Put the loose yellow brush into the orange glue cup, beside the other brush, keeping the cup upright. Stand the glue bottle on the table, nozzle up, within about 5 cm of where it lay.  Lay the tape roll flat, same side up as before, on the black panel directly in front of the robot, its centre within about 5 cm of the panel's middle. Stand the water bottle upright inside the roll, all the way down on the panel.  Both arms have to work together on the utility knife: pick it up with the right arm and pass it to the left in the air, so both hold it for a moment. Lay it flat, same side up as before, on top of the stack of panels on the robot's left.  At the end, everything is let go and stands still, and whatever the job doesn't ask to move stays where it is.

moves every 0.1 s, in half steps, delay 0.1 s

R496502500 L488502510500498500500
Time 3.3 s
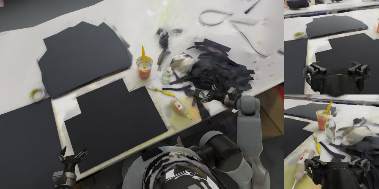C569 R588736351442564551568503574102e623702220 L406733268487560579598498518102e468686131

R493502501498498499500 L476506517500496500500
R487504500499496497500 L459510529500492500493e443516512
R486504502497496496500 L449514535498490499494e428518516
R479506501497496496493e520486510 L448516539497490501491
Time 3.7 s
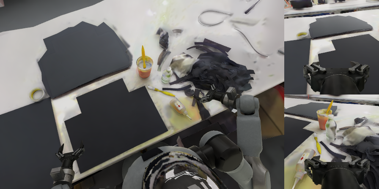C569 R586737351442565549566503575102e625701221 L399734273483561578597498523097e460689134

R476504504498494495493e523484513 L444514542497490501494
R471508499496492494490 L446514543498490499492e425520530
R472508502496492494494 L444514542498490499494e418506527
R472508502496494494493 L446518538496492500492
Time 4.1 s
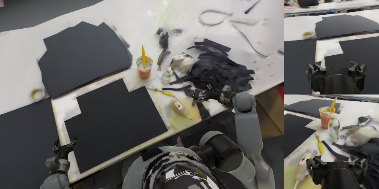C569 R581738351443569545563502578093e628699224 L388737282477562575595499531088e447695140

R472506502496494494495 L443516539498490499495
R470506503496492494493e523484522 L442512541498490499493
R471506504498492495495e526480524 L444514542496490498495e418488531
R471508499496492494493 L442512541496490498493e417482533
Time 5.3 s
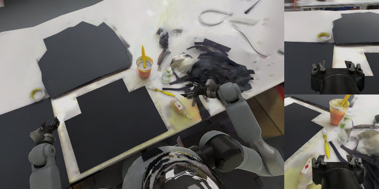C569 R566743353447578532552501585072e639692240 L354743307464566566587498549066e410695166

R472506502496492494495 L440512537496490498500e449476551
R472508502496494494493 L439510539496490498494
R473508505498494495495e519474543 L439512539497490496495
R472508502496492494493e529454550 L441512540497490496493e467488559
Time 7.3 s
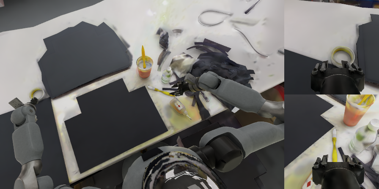C569 R547748354454587517538502592050e649654281 L313750338455574551572496569043e391684215

R497500501e496454527 L486500502
R502504501 L488500505
R498504499 L491502509501498498500e492480512
L493500505e489476508
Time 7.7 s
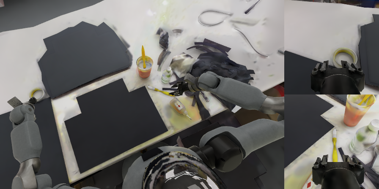C569 R546748354454587517538502592050e649649284 L312751339455574550571496570043e390682217

L490498497
L492500494
L496498498
hold
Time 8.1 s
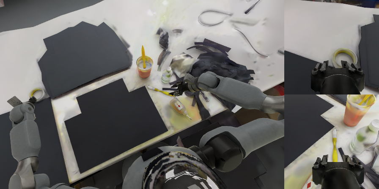C569 R546748354454587517538502592050e647645287 L310750339455574550571496570043e389680219

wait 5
R495510502500498500494 L494508504
R491520505500498500494 L488516510
R491542505500498496492 L483532521
R488552501498500495494e440432591 L481538524
R493540497 L485530513e503490535
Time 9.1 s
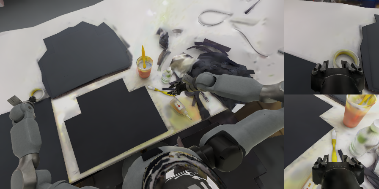C569 R543754356454587518538502592041e641634298 L307755343455574550571496570043e390680224

R492532498498498499494 L486524506498498499493e501486530
R488528503500498500495 L486520511499500502493
R489526504 L489520513500500500495
R490520502 L491520509
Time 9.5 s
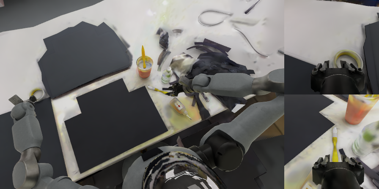C569 R541759356454587517538502593036e635630307 L305759345455574550571496570037e391679230

R492516503 L490512506
R495512502 L495512506
R495510502 L497510507
R495510502 L498510508
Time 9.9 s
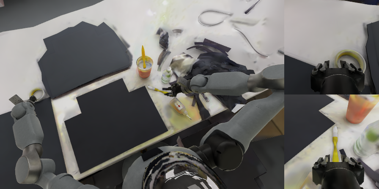C569 R540762357455587517537502593036e631630311 L303761346454574550571496571036e392679234

R493510501 L497510505
R493510501 L499510506
R495506502 L501506507
R497502501500500500464 L502504505500502500464e498490508
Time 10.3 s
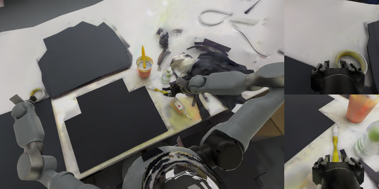C569 R539764357455588517537502593036e630630312 L302762346454574550571496571036e393678237

R497500501500500500464 L503502504499502502464e496490503
R498500499500500500474 L500500500499500502475
R498500499500500500483 L500500500500500500489
R498500499500500500483 L503500504500500500489
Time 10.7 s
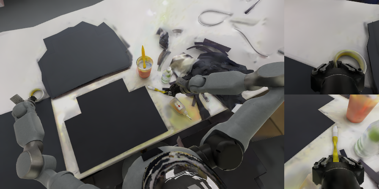C569 R539764357455588517538502593018e629631313 L302762347454574550571496571012e393677238

R498500499500500500483 L502502501500500500489
hold
L504502502
hold
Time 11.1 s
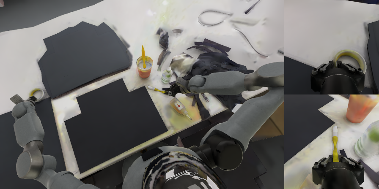C569 R539764357455588517538501593018e629631313 L302762346454574550571496571012e393677238

hold
hold
hold
R497490501 L499484502
R493480501 L497470501
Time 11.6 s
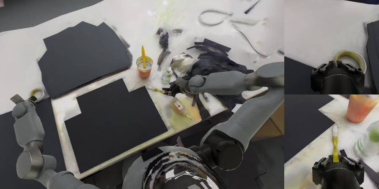C569 R539764357455588517538501593018e630630312 L303762347454574550571497570012e392677236

R488464503 L499446502
R483454503501498498490 L502430501500502500490
R481448506504492495490 L529436501502508501490
R479446506507488495490 L552452499502512501490
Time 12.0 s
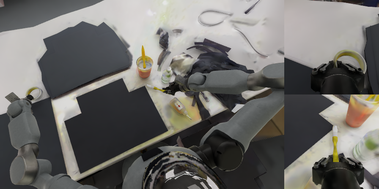C569 R536756358456588517536500593018e631627311 L303751346454574550571497570012e389674230

R482446509511484492490 L573482491500516500490
R483448512512482490490 L579490494501516498490
R484450514513480486490 L579496489500516500490e484480441
R486452515514478485490 L576494490500516500490e486474446
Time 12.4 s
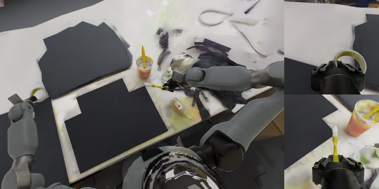C569 R533746360461590519524490596018e629622310 L317749343460574554578496563012e386673217

R484452514514476485490 L575496488499516502490
R485452517514476485490 L575494488502514501490
R485452517516476486490 L576498486500514500490
R484452519516476486490 L575498488500516500490
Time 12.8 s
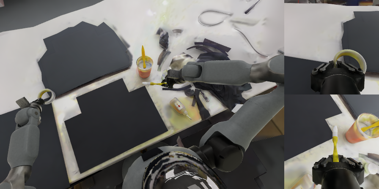C569 R530736363468592522506479598018e623612312 L331749339465574557583497555012e384669207

R486454515514476485490e450432507 L575496488500516500490
R485452517514476485490e445426504 L575498483500514500490
R489454517515478483490 L574496485500514500490
R489456517515478483490 L574498485500514500490
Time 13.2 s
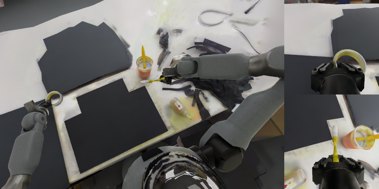C569 R527727366474593527488469594018e615601313 L346748336471574561589497546012e383666200

R489458517514476485490 L574496485500514500490
R486456520516476486490 L574498485500514500490e497476474
R486458524516478486490e445442489 L572498484501514498490
R486458524515478483490e439442488 L570496483500514500490
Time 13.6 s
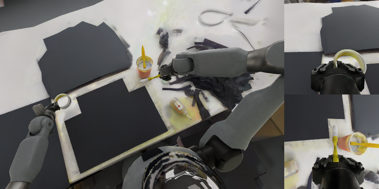C569 R523719369479592532469462587018e607592311 L360748333477574563592497538012e383663195

R493460528514478480490 L571494486500514500490
R491462527515478483490 L575498483500516500490
R488462530514478485490 L572496484502514501490
R488466530513478482490 L570498483500514500490
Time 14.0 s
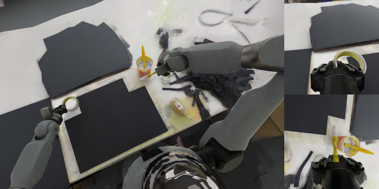C569 R522712373485591538451460577018e597584309 L374747330483574565596496529012e383660191

R488466534515480483490 L575498483500514500490
R488466534515478483490 L571496481500514500490
R490468535513478482490 L573498482500514500490
R489470537513480482490 L572498484500514500490
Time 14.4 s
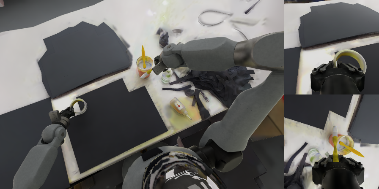C569 R519706379490589545435461565018e588579308 L389747326489574567598496520012e383658188

R491472538513480482490 L570498483500514500490
R491474538514480480490 L570498483500514500490
R492476540514480480490 L570498483500514500490
R492480540514480480490 L571498481502514501490
